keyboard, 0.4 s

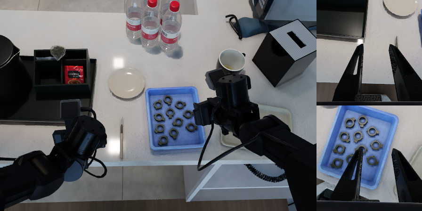R 177 721 398, -27 71 65, 93 1 38, 36. L -128 730 332, 0 60 80, 99 -10 8, 34. Camera 885, 7 88 47, 100 -8 0

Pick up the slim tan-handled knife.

R> a46 f80 w34 k6 q3 l3 x1 L> d67 f69 w2 k2 e1 j4 x1
